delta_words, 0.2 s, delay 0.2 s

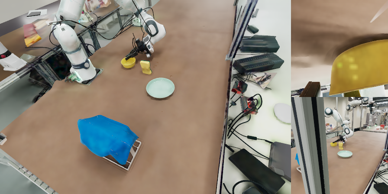R -227 607 984, -88 45 -17, 9 -19 -98, 30. Camera 651, -9 75 66, 99 12 0

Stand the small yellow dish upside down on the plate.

R right 1 down 1 tipaway 0 close 3
